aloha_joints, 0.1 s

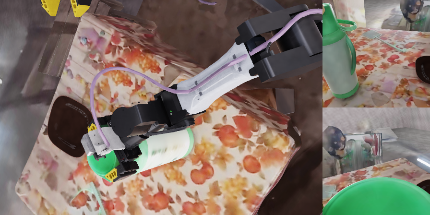R joints 146 111 92 22 -9 0, -513 90 161, -90 43 5, 43 90 0, 92. L joints 120 75 70 -36 -80 -40, -280 391 148, -92 -37 -12, -38 93 -1, 94. Camera -107 -298 711, -33 46 -83, 43 -71 -56
[2.086, 1.312, 1.215, -0.632, -1.397, -0.706, 1.00, 2.543, 1.936, 1.609, 0.384, -0.150, 0.007, 0.98]

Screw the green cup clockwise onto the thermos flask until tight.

[2.086, 1.312, 1.215, -0.632, -1.397, -0.706, 1.00, 2.537, 1.931, 1.607, 0.381, -0.139, 0.001, 0.92]
